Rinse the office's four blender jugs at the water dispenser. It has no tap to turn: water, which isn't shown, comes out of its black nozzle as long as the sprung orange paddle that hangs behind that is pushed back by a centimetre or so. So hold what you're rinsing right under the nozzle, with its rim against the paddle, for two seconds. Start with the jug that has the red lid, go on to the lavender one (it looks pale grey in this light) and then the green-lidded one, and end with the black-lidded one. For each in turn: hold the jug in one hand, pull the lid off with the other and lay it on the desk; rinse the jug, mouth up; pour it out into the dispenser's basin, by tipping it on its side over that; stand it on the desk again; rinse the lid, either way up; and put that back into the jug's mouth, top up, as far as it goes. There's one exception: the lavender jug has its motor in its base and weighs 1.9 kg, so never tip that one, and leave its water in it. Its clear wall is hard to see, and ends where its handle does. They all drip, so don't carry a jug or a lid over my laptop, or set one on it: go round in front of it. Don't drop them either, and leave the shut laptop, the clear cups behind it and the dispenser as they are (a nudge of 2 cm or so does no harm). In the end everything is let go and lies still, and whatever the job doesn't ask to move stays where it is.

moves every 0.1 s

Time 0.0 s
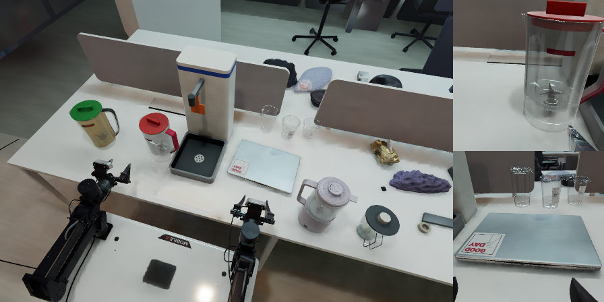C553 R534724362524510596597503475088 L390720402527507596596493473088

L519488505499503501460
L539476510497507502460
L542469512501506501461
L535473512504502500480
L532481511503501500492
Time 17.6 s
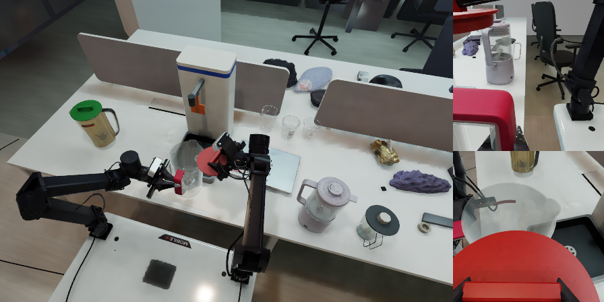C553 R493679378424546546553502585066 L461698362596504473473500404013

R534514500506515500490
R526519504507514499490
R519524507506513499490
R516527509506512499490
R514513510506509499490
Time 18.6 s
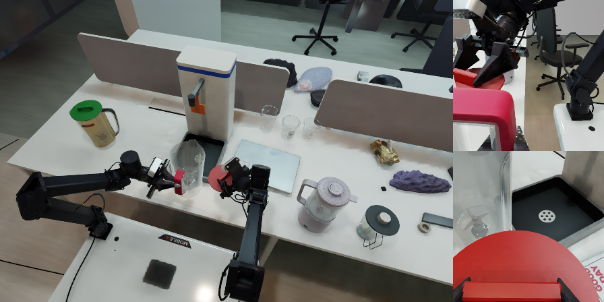C553 R501708378438546564573501569066 L461698362596504473473500404013

R505517513508509499490
R505527513506510499490
R507511513507508499490
R507509513508508499490
R506517513508509499490
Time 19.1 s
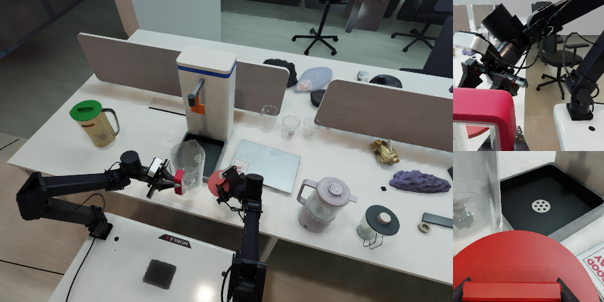C553 R500722379444545569578500563066 L461698362596504473473500404013

R506526512506510499490
R508511513507509499490
R509509512508509499490
R508515511508510500490
R508525509507512500490
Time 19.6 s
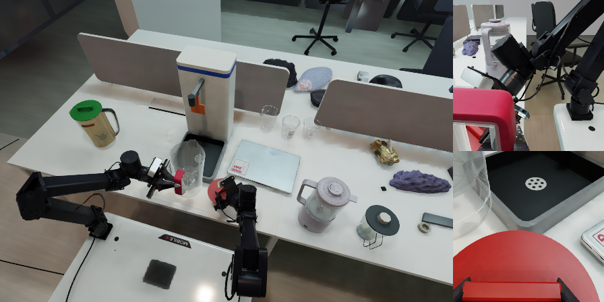C553 R499739379450547573583501556066 L461698362596504473473500404013

R509509511508510500490
R511506512509510499490
R511512511509511499490
R511517507507511500490
R510508510508508500490 L506494513500493499490
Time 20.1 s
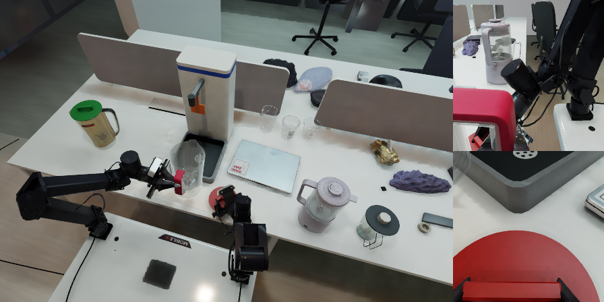C553 R500753377458548577588500548066 L461698362596504473473499404013

R509502514510506500490 L512488526500487498490
R508499513509505500490 L513486528501485498490
R509499510506505500490 L513486531502484497490
R510501507504505499490 L515488532501484497490
R510502506503505498490 L513490529500486497490
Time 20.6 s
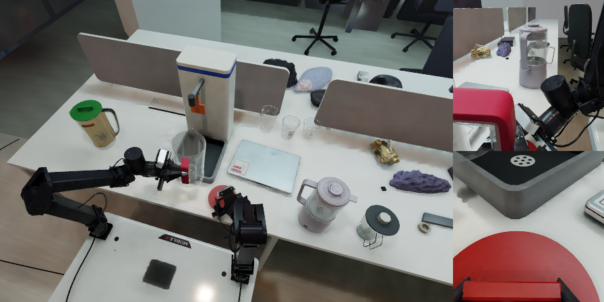C553 R499754379457541581588499547066 L468695375600503495495500400013

R511502505502505498490 L513489532501485497490
R512502504501505497490 L514488534501484496490
R512503504500506497490 L512489529502486496490
R512502504500506497523 L511487531502485496490
R512501504500506497523 L513485533501484496490
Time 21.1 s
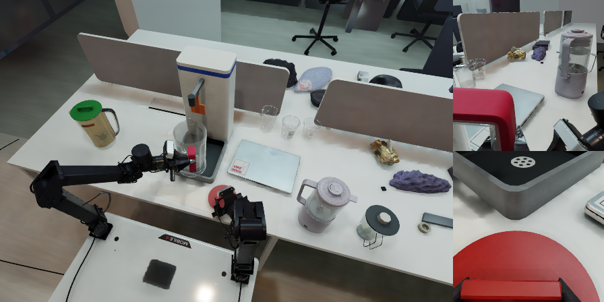C553 R500755380458541581589498546076 L474694389599500516516500401013

R512500504500506497520 L511485528501486496490
R506497503501503499500 L510487530501485496490
R505497503 L511488531501486497490
R505498503 L509489526502488497490
R504498503 L506490523502492497490
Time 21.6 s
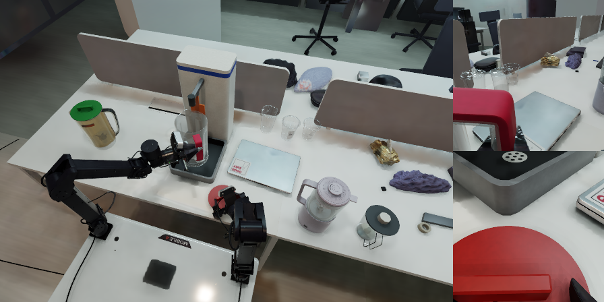C553 R501755380461542582590497544087 L479691402593498536536500407013

R503497502 L505491519502495498490
R503497502 L505491517502497498490
R503498502 L503492512501498498490
R501498502 L502493511
R500498501 L501493510
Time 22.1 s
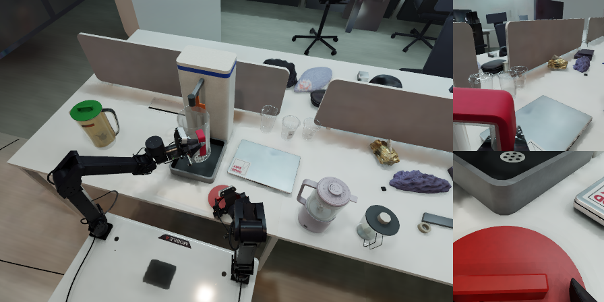C553 R502755380462542582590496544087 L482691408592497538538501408013

R500498501 L501493510
R500498501 L501493510
L501494510
L501494510
L501494508
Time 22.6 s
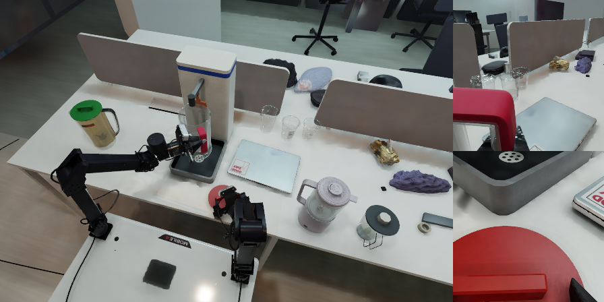C553 R502755380462542583590496543087 L483690411592497538538501407013

L500494506
L499495503
L499495503
L499495503
L499495503
L499496502
